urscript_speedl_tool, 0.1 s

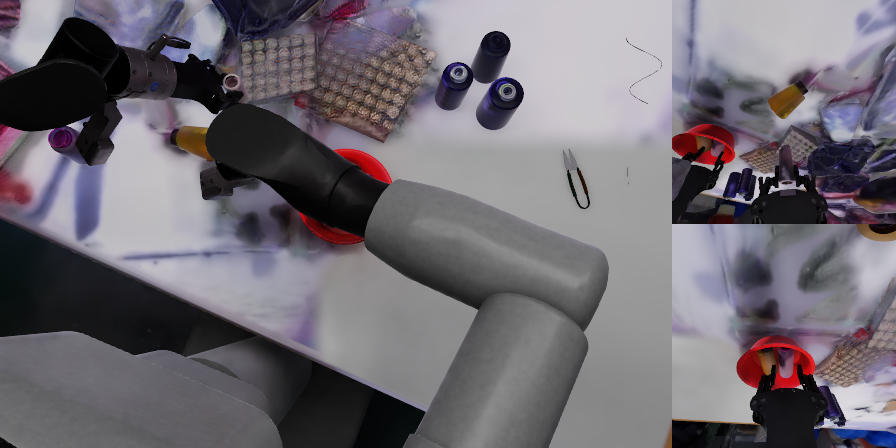R -54 786 184, 23 97 8, -10 -5 99, 40. L -202 720 318, 38 88 27, -58 0 81, 27. Camera 856, -5 99 15, 100 5 0

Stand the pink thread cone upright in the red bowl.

speedl(in_tool([0.003, 0.002, 0.020, 0.00, 0.00, 0.00]), a=5) # right
rq_move(115) # right
speedl(in_tool([0.000, 0.000, 0.000, 0.00, 0.00, 0.00]), a=5) # left
rq_move(214) # left
